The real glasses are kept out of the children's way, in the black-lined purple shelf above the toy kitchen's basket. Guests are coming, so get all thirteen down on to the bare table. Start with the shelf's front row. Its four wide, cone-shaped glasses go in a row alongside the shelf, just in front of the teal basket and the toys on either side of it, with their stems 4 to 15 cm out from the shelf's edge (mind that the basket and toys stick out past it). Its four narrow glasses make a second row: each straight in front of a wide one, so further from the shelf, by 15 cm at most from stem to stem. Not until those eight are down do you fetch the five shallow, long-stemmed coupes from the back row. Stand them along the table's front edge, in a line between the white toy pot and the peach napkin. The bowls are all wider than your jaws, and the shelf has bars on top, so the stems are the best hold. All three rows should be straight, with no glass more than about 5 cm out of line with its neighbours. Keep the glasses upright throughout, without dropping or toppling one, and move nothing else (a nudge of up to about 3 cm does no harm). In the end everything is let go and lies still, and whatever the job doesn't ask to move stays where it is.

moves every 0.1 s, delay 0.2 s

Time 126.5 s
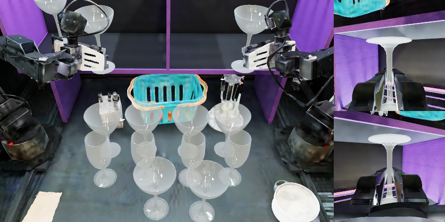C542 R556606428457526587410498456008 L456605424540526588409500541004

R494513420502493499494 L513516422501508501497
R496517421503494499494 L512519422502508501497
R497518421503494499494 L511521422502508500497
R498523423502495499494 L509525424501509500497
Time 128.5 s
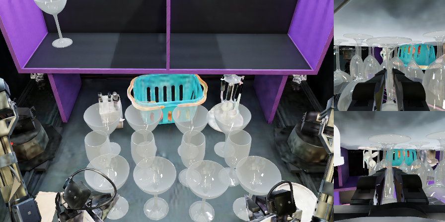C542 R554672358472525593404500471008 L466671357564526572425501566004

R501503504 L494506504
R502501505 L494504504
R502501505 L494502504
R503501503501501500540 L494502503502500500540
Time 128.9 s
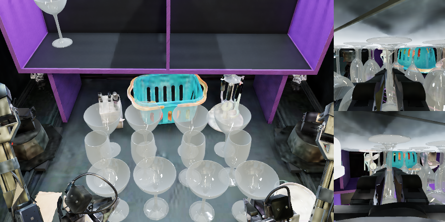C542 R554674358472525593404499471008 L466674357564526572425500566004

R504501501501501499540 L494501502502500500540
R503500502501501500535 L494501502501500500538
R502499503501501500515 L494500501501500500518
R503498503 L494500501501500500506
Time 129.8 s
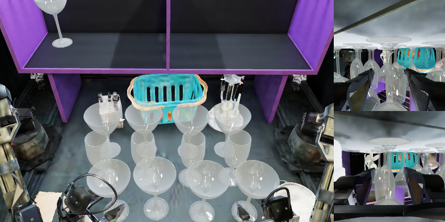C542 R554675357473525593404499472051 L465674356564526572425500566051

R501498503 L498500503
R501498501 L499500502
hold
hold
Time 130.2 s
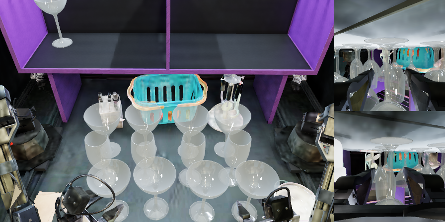C542 R555675358473524593404500472051 L465674357564526572425499566051

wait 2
R501496496499498500500 L494497497
R501494493 L488494493
R503489487499494500500 L474487492499498500500
R505485481499491499500 L464481492498497501500
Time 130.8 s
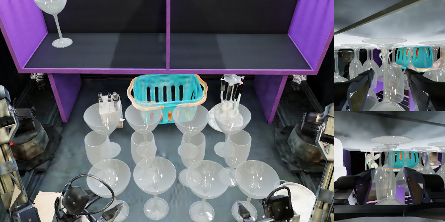C542 R555674357472524593404499471051 L462674356563525573425499566051

R510480475499486499500 L456474505497494501500
R514477473499483500500 L451471518497492501500
R519477476499480500500 L453467534497490501500
R523480482500479500500 L455465545497488502500
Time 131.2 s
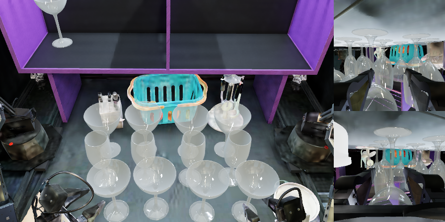C542 R558668351461525588409500459051 L448667357559527576421499561051

R523485488500480500500 L460464554497487502500
R523489492500482500500 L464465558498487502500
R519492495501485500500 L473468557499488501500
R517494496501487500500 L480471556499489501500
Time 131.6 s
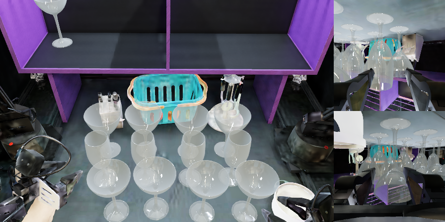C542 R567662346440525576422499438051 L433652377546531583412500548051

R513495497501489500500 L489472560499487501500
R510496497501491500500 L494471564499486501500
R505498497500495500500 L497470568500485502500
R502500498 L499470568501485502500
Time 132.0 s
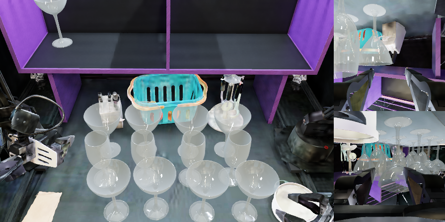C542 R572660346432524569429499430051 L428642395535533588407502537051

R500502499 L499467571502484501500
R500502499 L497465573502483500500
R500501498 L493464571503482500500
R500502498 L489465568504482500500
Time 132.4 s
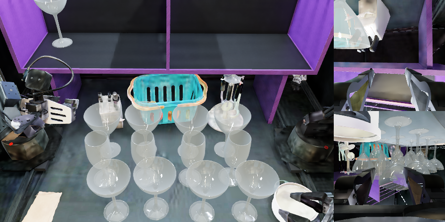C542 R572659346431524568430499429051 L427630420518534592402501519051

L487469562504483501500
L485473558504484501500
L484479556504486501500
L483482556505486501500
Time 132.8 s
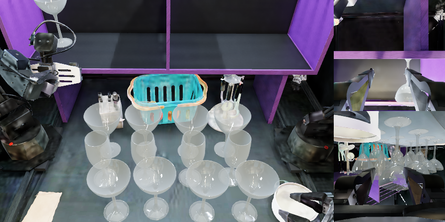C542 R572659346431525568430499428051 L422619443498532595400501497051

L483486554505487502500
L484489553504488502500
L486492546503491502500
L489494541503494503500
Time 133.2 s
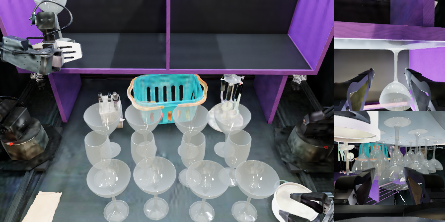C542 R572659345430525567430499428051 L414614461482528594402502481051

L494496532502497503500
L496498526501498503500
L500499516501499503500
L503499509
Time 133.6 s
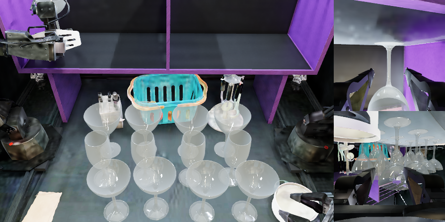C542 R572660345430525567430499428051 L409613473475527593403502474051

L506499504
L506500503
L505500503
L504500503
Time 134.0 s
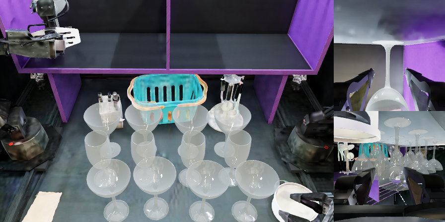C542 R572660345430524567430499428051 L409613474475526593404501474051

L503499502
L502498501
L501498500
L501498500
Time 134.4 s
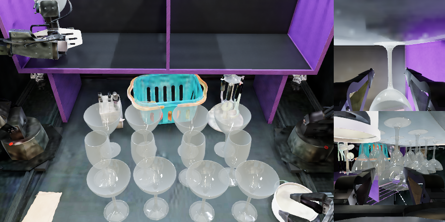C542 R572660345430524567430499428051 L410613475475526593403499474051

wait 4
L497500510
L495499519500499500500
L491499529
L490499533500498500500
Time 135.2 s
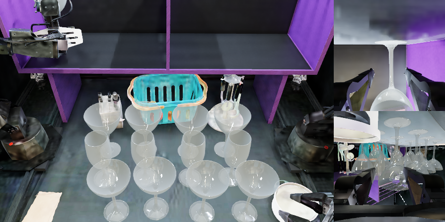C542 R572660345430525567430499428051 L409613478475526593404500474051

L492499528
L495499522
L499499512501500500460
L500499505501500500460
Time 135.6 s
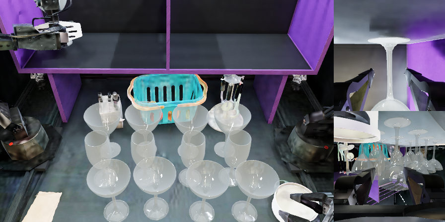C542 R572660345430525567430499428051 L406613488472526592404499472045

L500499501500501499462
L500499500500500499482
hold
hold
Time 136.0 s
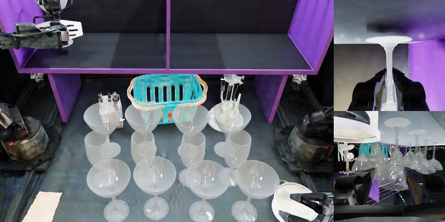C542 R572660345430525567430499428051 L406613489473526593404499472004

hold
L500497500
L500494500
L500491500
L500489500
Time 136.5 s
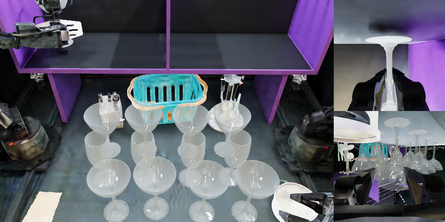C542 R572660345430525567430499428051 L406613489472527592404499472004

L499492500
L499494499
L499496500
L500497499
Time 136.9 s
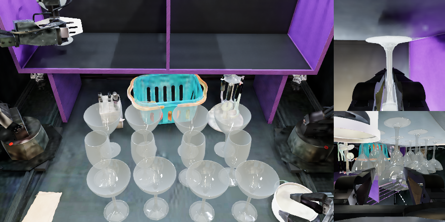C542 R572660345430525567430499428051 L406611489472527592404499472004

L500497500
L499497500
L500498500
L500498500
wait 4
L503499494500501500497
L506498487500502500497
L512497474500505500497
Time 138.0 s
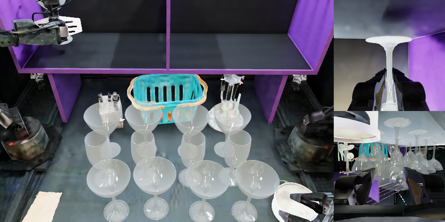C542 R572660345430525567430499428051 L406610488472526593404500471004

L517498464500507500497
L519501458499508501497
L519504457499508501497
L518504457499508501498
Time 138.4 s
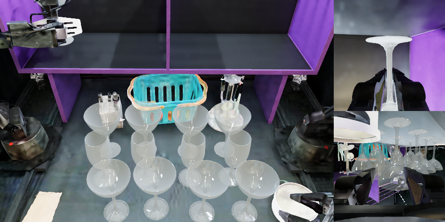C542 R572660345430525567430499428051 L411607478479525595402501478004

L517503458499508502497
L520501455499510502497
L523498452499512501497
L528497446499515500497
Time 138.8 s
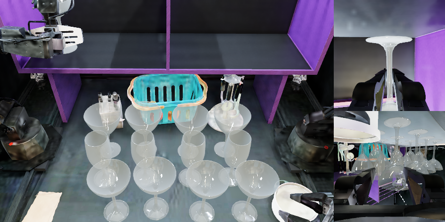C542 R572660345430525567430499428051 L418606463489525596401500489004

L531498443500516501498
L533502437500519501498
L534506433500521501498
L530512434500521501498
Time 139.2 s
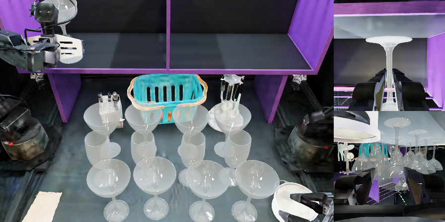C542 R572660345430525567430499428051 L429604443509525596400501510004

L525515437500520501498
L518517440501519501498
L513517441500518501498
L507519436500519501498
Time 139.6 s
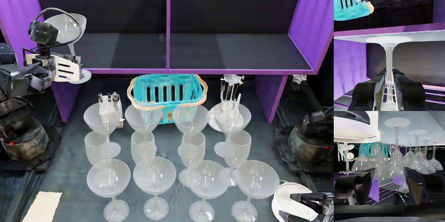C542 R572660345430525567430499428051 L439608421534525591406501535004

L502521431500519501498
L494523426501518501498
L489525425501517501497
L484527431501513501498
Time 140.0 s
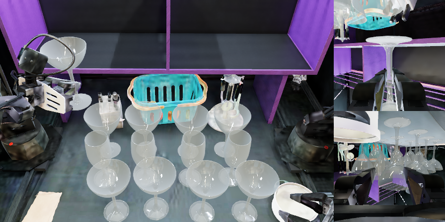C542 R572660345430525567430499428051 L441614397554525580417501556004

L483530439500509501497
L485539449500504501498
L488547455501502501498
L493559462
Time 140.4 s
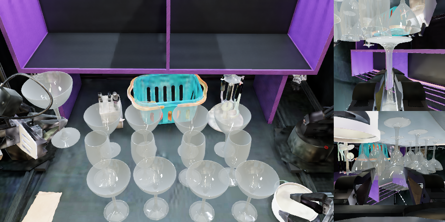C542 R572660345430525567430499428051 L436627372565525572426501567004

L497568467
L499570476
L499568482
L499560490500498501498
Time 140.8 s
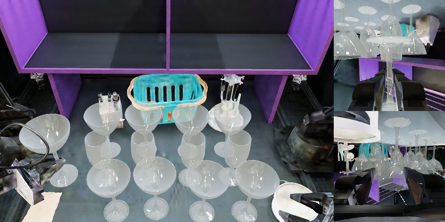C542 R572660345430525567430499428051 L436647361566524571427500568004

L498553495
L498543499
L498535502
L498524504
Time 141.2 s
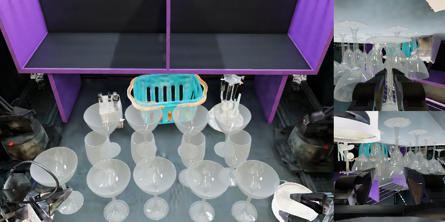C542 R572660345430525567430499428051 L436668356566525571427500568004

L497516505
L497509506
L497505506
L497502506
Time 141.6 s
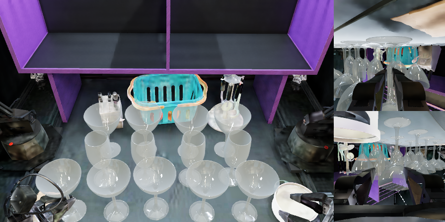C542 R572660345430525567430499428051 L436674356566525571427500568004

L497500506
L497500505500498500540
L497500504500498500540
L497500505500498500538
